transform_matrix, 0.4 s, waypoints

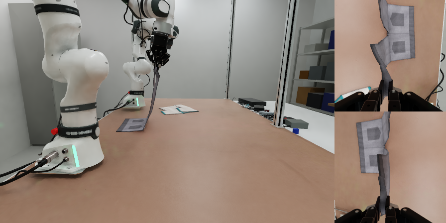R 231 -136 351, -17 0 -98, 98 3 -17, 12. L 213 124 347, -23 -2 -97, -97 -1 23, 11. Camera 331 -1159 340, -4 98 -21, 100 4 0
right matrix: -0.030 0.984 -0.173 0.231 1.000 0.030 -0.001 -0.136 0.004 -0.173 -0.985 0.351; gripper: 0.012
left matrix: 0.014 -0.973 -0.231 0.213 -1.000 -0.009 -0.024 0.124 0.021 0.231 -0.973 0.347; gripper: 0.011

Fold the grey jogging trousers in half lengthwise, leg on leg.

right matrix: -0.021 0.907 -0.421 0.352 1.000 0.020 -0.009 -0.122 0.000 -0.421 -0.907 0.221; gripper: 0.000
left matrix: 0.012 -0.905 -0.425 0.346 -1.000 -0.011 -0.006 0.109 0.000 0.425 -0.905 0.221; gripper: 0.000
